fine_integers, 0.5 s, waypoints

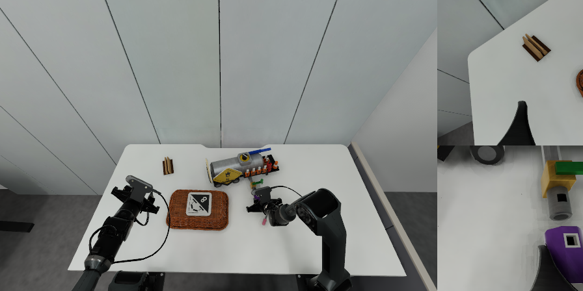R 354 -149 31, 67 19 -72, 27 -96 0, 30. L 281 326 270, 80 10 -60, -24 -85 -47, 60. Camera -60 24 955, 63 2 -77, 1 -100 -2
35425,-14862,3061,-27986,-3842,-11273,2963,28116,32595,27038,-24700,6267,-11932,6005

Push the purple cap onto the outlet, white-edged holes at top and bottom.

35829,-14903,3033,-27982,-3756,-11338,0,25646,34285,25507,-29282,-1658,-10061,6046
